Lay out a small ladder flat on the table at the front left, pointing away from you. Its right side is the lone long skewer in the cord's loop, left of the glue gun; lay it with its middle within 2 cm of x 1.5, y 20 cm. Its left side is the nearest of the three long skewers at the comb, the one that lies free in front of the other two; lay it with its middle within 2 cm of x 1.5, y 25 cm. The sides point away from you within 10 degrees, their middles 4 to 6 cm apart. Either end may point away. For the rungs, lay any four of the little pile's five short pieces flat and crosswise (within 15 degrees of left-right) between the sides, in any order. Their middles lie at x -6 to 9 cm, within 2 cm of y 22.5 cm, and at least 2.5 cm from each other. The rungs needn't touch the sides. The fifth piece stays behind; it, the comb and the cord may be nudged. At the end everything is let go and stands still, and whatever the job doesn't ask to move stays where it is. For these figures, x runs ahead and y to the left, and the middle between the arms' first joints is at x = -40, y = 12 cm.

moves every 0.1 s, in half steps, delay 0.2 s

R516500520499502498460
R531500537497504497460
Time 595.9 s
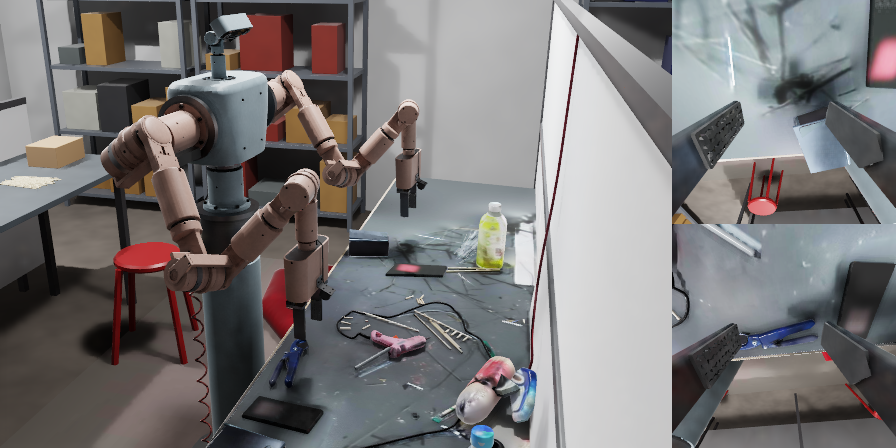C521 R484688590501600503463503407082e435655589 L559688784502600499463500407082e509655778

R554500563496506495460
R570500583495510493468e545490547
R576500593497510493486e549484552
R578500593495506493495
R578498594495508493500
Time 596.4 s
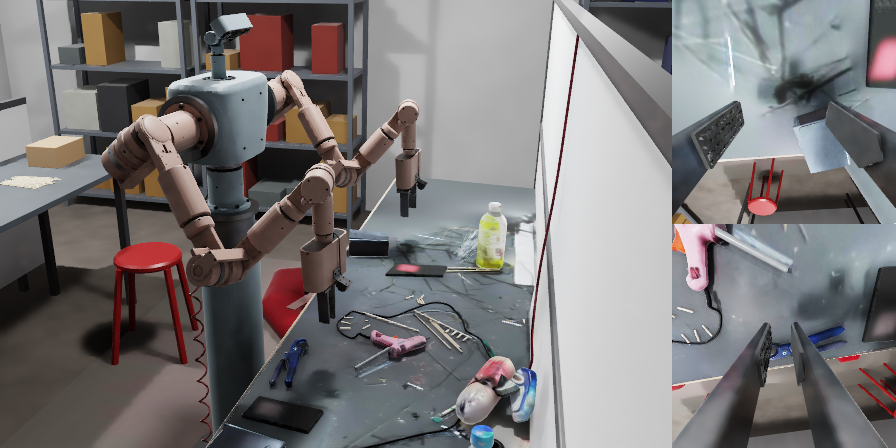C521 R496689605504600500455502411018e443654598 L559688784502600499463500407082e509655778

R580498598495508493500
R580498598497508493500
R577500597497508493500
R576510595495510493500
R576518595495510493500
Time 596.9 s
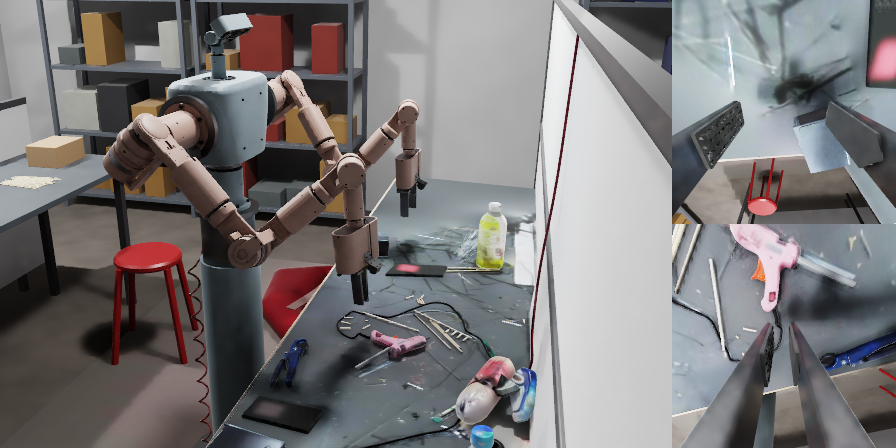C521 R517690629509599496446502416014e455650618 L559688784502600499463500407082e509655778

R565534582497508493500
R554550569498506494500
R536556544e505490526
R520556525e500498506
R510544509
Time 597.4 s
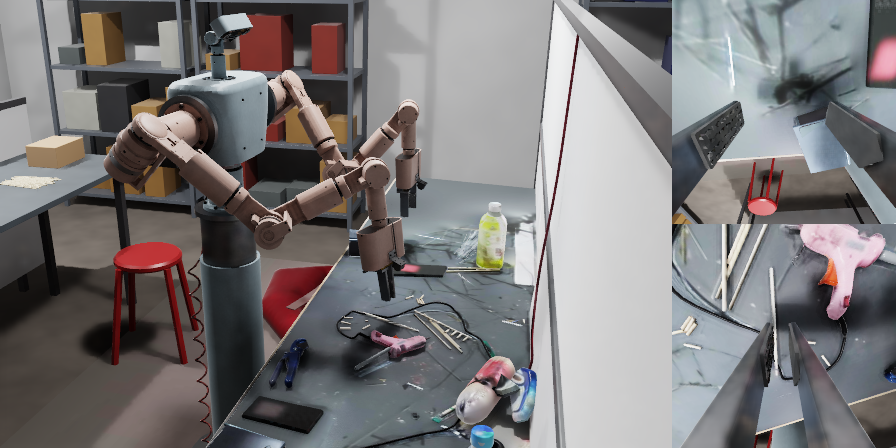C521 R533700650514599492439502421014e461645637 L559688784502600499463500407082e509655778

R503532503497500499500
R502514499
Re501498491
hold
R503496497
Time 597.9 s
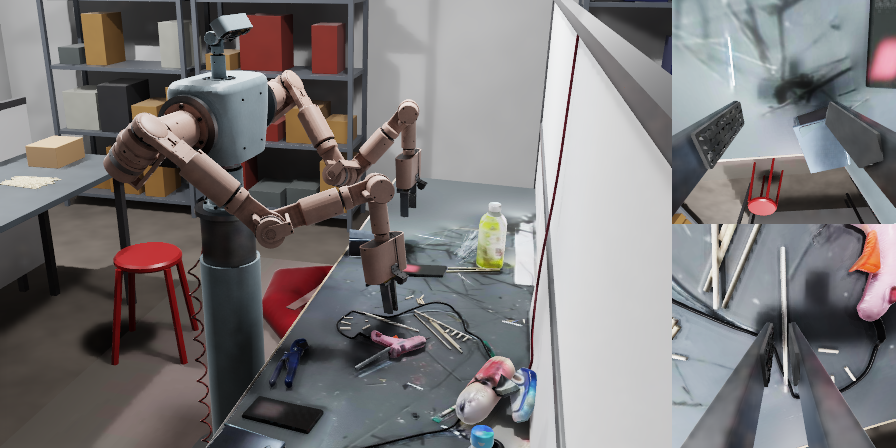C521 R535709653514599491439502421014e460645638 L559688784502600499463500407082e509655778

R501496497
R502496499
hold
R501500497
R503500497
R503500497
R503500497
R503502497e504494483
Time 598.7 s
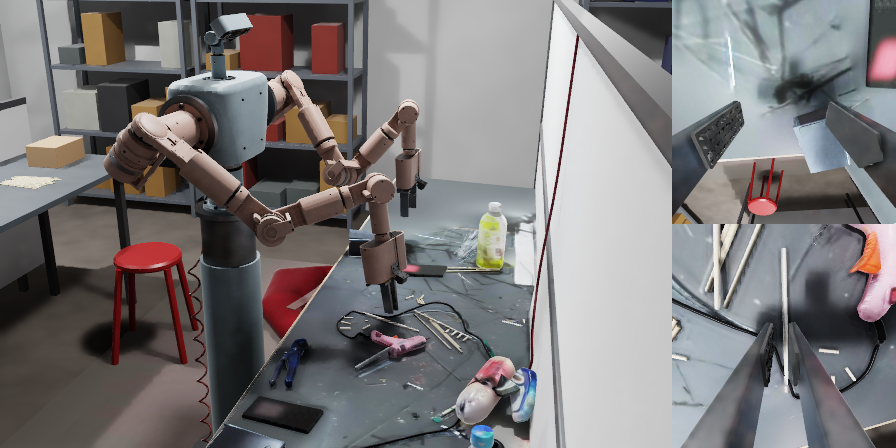C521 R535709652514599491439502421014e461645637 L559688784502600499463500407082e509655778

R505502496500498500500e506492481
R504500492
R502500495
R503500497500498500500
R503500497
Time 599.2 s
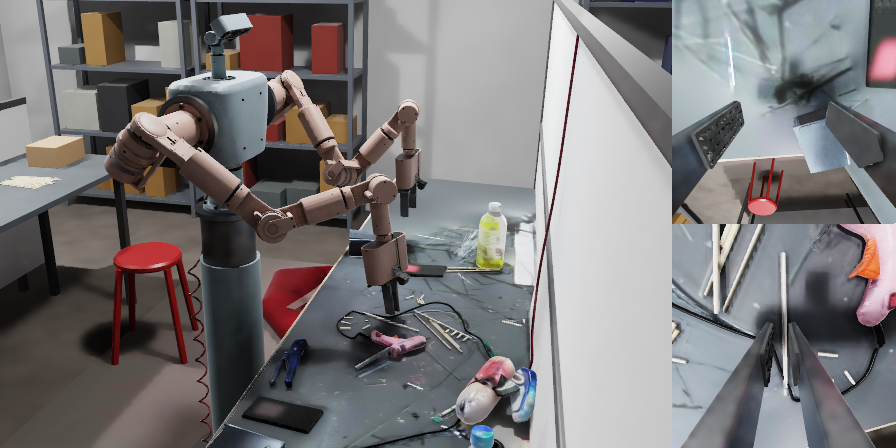C521 R536710651514599491439502421014e461643635 L559688784502600499463500407082e509655778

R503500497
R505502496
R505502496500498500500e504492483
Re504492482
R502500495
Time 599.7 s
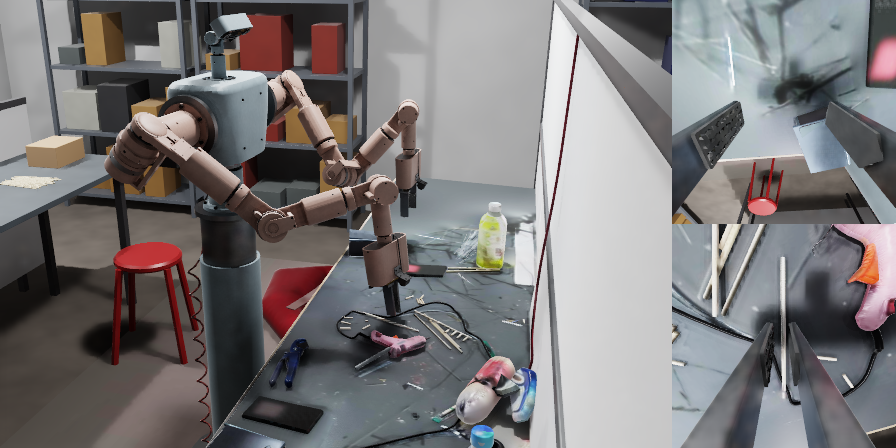C521 R537710651514599491440502420014e462643634 L559688784502600499463500407082e509655778

R501504497
R500506500
R500504500
R500504500
R500506500
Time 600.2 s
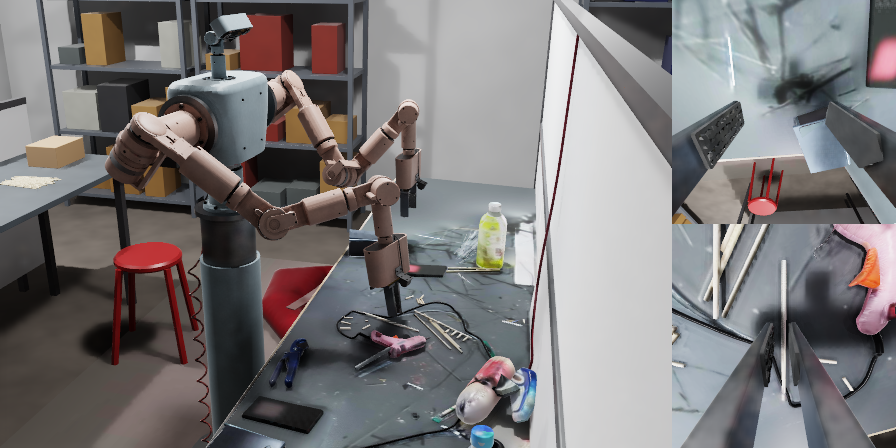C521 R537710650515599491441502419014e462642632 L559688784502600499463500407082e509655778

R500504500
R500504500e502496489
R500504500e501496487
R501504497
R502504499
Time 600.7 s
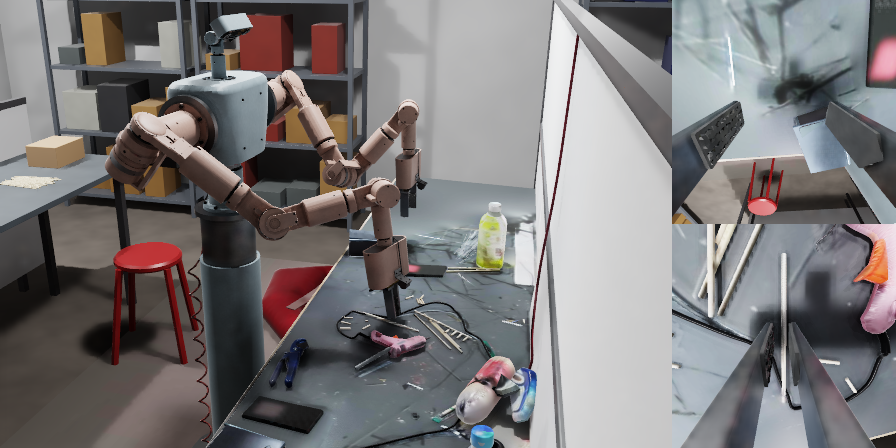C521 R537712650514599492441502420014e462642632 L559688784502600499463500407082e509655778

R500504500
R500504500
R500504500
R500504500
R501506502
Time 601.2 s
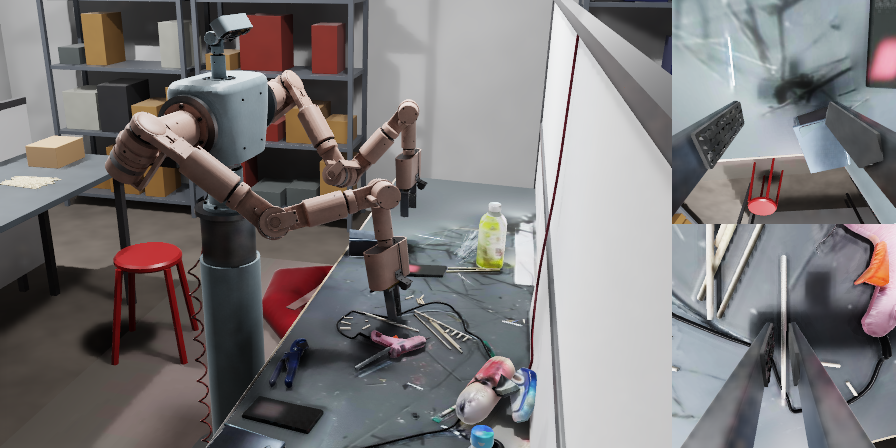C521 R537712650515599491441502419014e462642631 L559688784502600499463500407082e509655778

R500506500
R500504500e502496489
R500504500e502494489
R501504497
hold
